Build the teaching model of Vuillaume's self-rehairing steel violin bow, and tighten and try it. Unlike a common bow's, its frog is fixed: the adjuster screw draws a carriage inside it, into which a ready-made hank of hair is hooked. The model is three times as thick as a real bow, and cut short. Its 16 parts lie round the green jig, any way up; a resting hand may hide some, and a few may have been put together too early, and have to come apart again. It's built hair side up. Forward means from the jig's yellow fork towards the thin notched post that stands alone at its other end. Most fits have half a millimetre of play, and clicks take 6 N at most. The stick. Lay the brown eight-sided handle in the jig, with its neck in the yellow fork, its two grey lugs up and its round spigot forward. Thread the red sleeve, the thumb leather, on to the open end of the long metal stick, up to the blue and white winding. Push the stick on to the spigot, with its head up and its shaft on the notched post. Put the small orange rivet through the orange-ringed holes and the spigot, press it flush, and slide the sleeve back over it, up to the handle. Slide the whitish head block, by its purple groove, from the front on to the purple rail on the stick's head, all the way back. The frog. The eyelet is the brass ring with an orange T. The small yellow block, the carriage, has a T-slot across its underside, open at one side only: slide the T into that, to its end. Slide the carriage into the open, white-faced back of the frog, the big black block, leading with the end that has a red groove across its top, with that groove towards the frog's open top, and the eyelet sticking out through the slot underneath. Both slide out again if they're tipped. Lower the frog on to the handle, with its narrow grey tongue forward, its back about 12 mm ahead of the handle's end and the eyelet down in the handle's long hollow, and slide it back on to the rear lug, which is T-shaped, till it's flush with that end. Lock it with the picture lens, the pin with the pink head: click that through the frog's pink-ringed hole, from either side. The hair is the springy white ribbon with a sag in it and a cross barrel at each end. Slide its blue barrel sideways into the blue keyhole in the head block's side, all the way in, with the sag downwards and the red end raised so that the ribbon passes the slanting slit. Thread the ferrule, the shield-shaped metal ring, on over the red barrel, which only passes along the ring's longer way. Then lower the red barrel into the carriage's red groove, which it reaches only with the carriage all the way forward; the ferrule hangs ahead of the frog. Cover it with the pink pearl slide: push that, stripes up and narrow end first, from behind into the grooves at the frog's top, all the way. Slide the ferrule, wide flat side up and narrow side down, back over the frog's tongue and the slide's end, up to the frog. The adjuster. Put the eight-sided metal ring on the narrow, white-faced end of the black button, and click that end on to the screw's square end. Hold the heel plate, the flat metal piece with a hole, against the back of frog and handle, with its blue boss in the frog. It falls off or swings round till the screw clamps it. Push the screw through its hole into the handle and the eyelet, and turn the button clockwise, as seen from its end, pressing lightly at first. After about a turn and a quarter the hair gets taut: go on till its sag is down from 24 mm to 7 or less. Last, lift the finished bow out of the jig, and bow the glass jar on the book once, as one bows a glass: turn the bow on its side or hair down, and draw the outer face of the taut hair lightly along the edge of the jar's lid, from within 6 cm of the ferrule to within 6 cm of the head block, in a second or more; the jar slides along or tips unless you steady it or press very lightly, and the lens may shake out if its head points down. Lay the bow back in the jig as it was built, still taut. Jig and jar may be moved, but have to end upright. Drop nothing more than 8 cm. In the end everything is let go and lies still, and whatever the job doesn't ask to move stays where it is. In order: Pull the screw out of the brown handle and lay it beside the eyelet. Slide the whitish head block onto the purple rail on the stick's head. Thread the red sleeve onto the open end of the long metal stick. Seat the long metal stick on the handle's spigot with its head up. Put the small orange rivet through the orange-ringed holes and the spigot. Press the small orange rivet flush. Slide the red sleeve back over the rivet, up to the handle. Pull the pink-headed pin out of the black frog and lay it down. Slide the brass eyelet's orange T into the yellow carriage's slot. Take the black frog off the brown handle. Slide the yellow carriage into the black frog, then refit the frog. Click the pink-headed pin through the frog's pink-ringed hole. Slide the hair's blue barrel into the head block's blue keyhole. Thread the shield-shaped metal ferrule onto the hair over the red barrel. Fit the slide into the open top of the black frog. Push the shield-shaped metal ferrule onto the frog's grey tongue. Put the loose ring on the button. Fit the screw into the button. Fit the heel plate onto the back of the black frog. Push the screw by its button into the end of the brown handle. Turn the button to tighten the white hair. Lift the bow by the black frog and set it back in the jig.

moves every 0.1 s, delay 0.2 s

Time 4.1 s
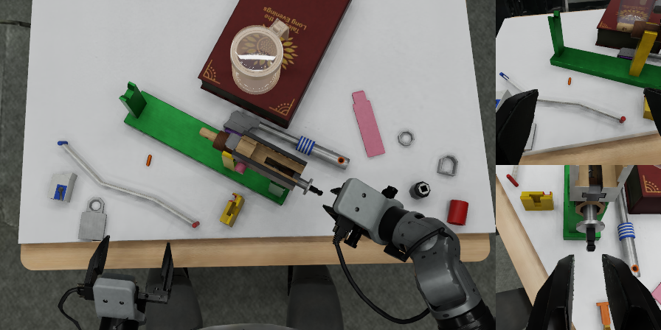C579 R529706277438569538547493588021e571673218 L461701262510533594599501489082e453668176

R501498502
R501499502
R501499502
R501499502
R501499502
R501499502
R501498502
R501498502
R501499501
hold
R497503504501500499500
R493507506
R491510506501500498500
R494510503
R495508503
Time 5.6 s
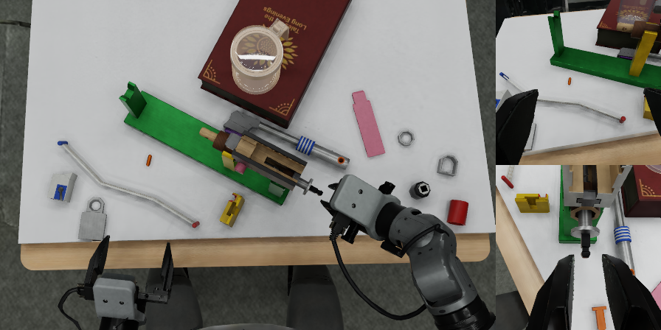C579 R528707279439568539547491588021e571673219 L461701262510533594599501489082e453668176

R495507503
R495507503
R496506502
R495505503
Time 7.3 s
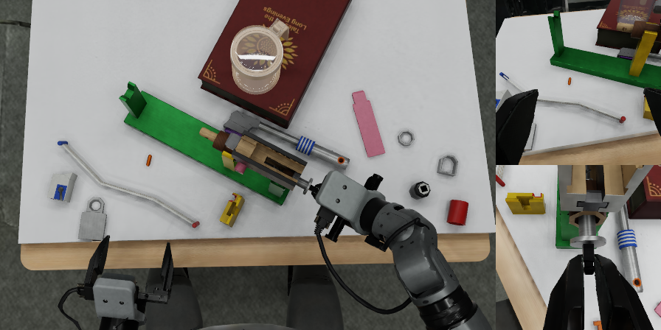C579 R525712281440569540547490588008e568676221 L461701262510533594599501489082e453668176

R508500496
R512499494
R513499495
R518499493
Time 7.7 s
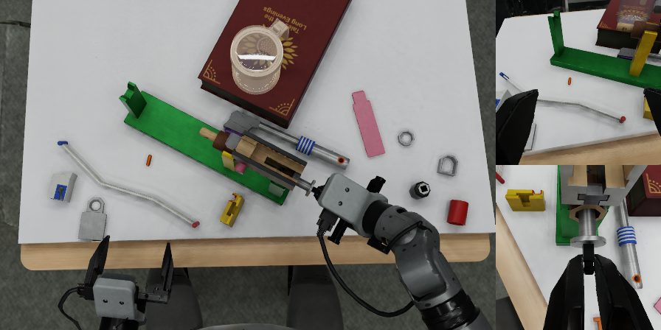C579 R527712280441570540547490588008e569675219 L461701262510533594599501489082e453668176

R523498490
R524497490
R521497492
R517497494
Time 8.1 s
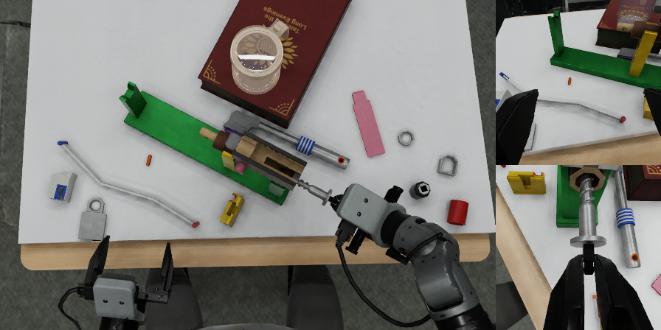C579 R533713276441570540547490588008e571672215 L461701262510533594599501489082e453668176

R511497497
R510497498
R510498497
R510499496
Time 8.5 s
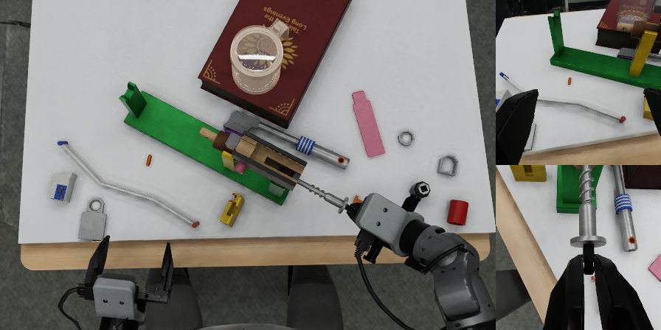C579 R538712274441570540547489588008e572670211 L461701262510533594599501489082e453668176

R509499497
R509499497
R509499497
R508499497
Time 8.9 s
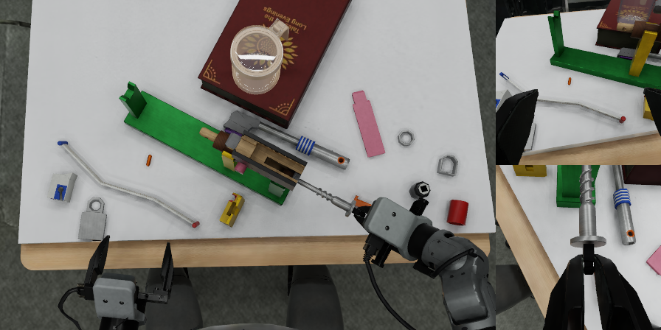C579 R541712272440569540547489588008e572669209 L461701262510533594599501489082e453668176

R506499498
R504499499
R503499500
R502499500
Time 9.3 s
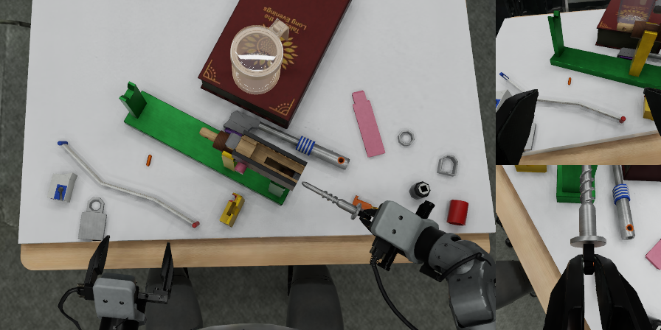C579 R543712271440569541547489588008e573668209 L461701262510533594599501489082e453668176

R502499500
R502499500
R502499500
R502499500
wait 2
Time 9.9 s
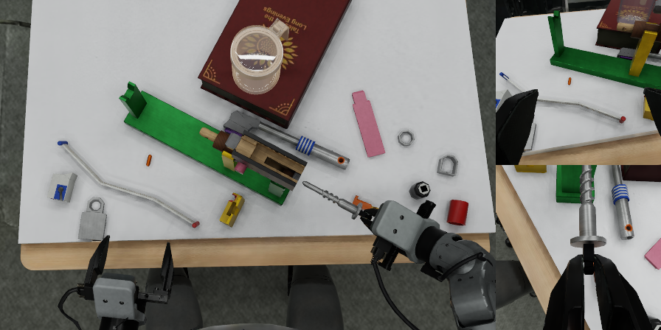C579 R543712272440569541547489588008e573668209 L461701262510533594599501489082e453668176

hold
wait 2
R514507500497503499492
R528513500494506498492
R538517501493509497492
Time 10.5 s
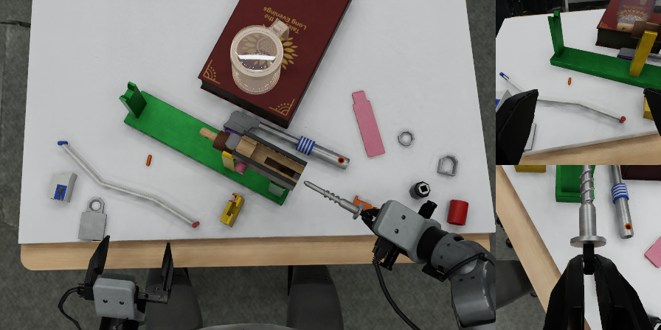C579 R544712271440569540548490587008e573668209 L461701262510533594599501489082e453668176

R526510502496506498492
R525512502496506498492
R529515502496507497492
R536520502495508496492
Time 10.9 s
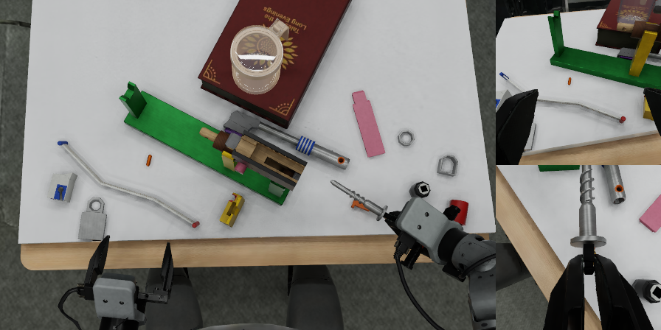C579 R555717271446574540555495583008e573668210 L461701262510533594599501489082e453668176

R525515499496505497492
R519519498496504498492
R516522498496504498493
R517524499496504498493
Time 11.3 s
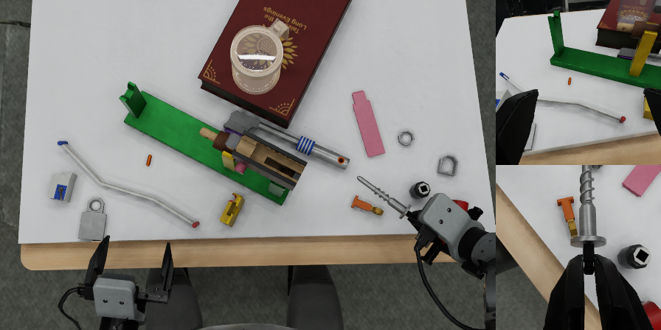C579 R565722272451577541562497579008e573669213 L461701262510533594599501489082e453668176

R514522497496503498493
R511518497496502498493
R508513497497501499493
R504512498
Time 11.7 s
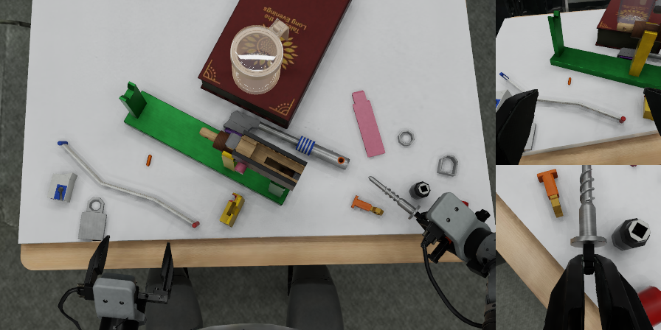C579 R570729272455580541565498576008e572672217 L461701262510533594599501489082e453668176

R500512498
R499511499
R499510499
R499510499
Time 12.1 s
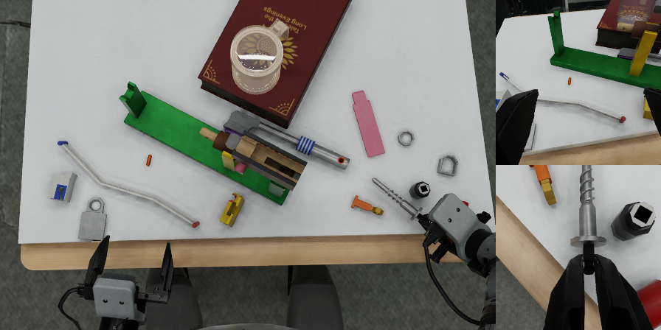C579 R571733272455580540566499575008e571673219 L461701262510533594599501489082e453668176

R499511499
R499508499
R499505499
R499503499
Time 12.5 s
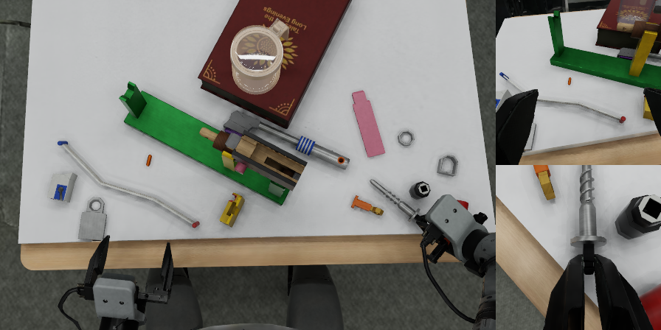C579 R571735272455580540566500575008e570674220 L461701262510533594599501489082e453668176

R498503499
R498502499
R498502500
R498502500
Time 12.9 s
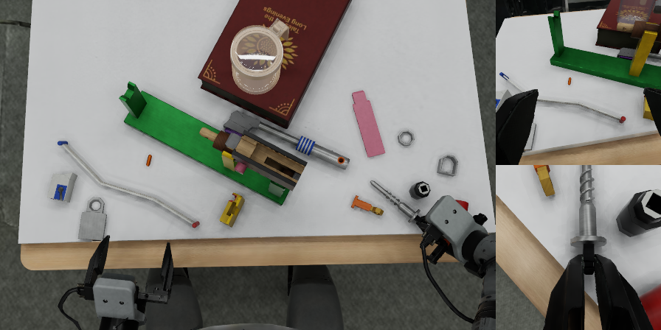C579 R571736272455580540566500575008e570674221 L461701262510533594599501489082e453668176

R498502500
R498502500
R498502500
R499502500
R499502500
R498502500
R498501500
R498501500
R498501500
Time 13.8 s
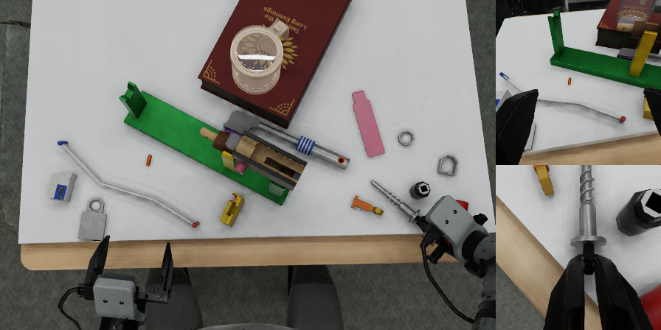C579 R571736272455580540566500575008e570675221 L461701262510533594599501489082e453668176

R498502500
R498502500
R498502500
R498502500
R498502500
R498502500
R498502500
R498502500
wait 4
R500501499499500500514
R500501498499500500514
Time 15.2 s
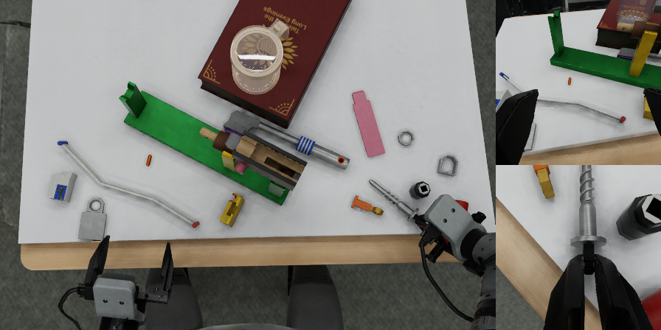C579 R571736272455580539565499576008e570675221 L461701262510533594599501489082e453668176

R500500499500500500510
hold
hold
R500498501
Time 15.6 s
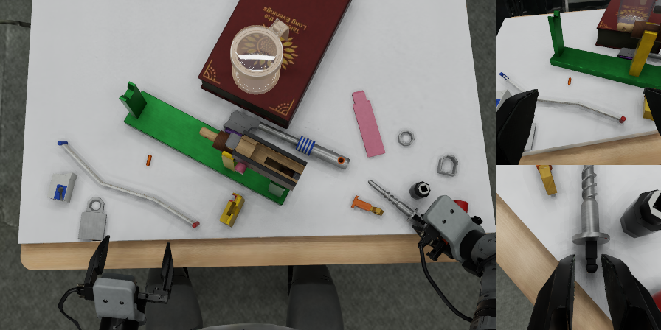C579 R571736271455581538565500576020e570675221 L461701262510533594599501489082e453668176

R500498501
R500498501
R501498501
R501498501
R501498502
R501498502
R501498502
R501498502
R501498502
R501498502
R501498502
R501499501
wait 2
R503493498
R507487495
R508483493
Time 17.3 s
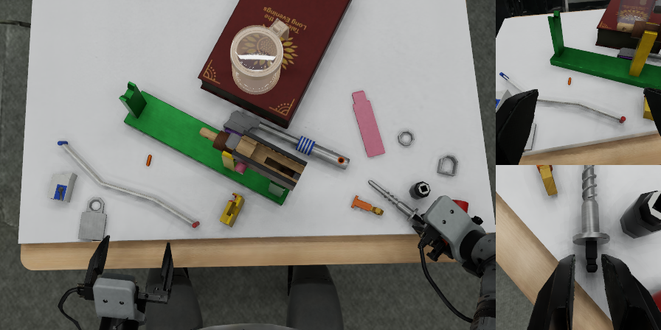C579 R571736271455581539565499576020e570674220 L461701262510533594599501489082e453668176

R508483493
R489477508500495500515
R471471524500490500515
R462478530500489500508
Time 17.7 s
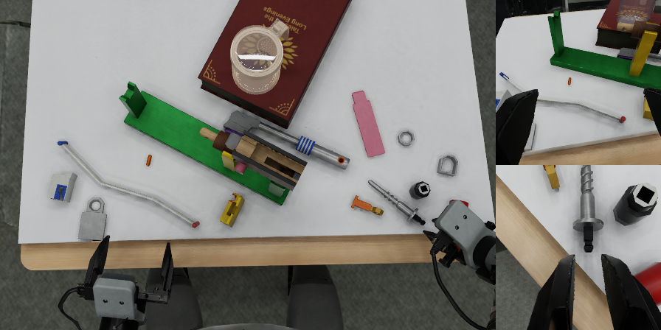C579 R573731269455581538564499576024e572671218 L461701262510533594599501489082e453668176

R463490526499491501500
R467498522498493500500
R478501513498495500500
R478504513498495499500
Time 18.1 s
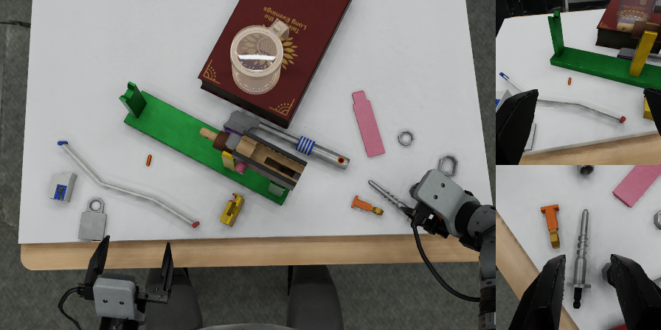C579 R562723281451580535555498583035e573670222 L461701262510533594599501489082e453668176

R474506517498495499500
R470508521499494499500
R480509513498496499500
R483510510498496499500
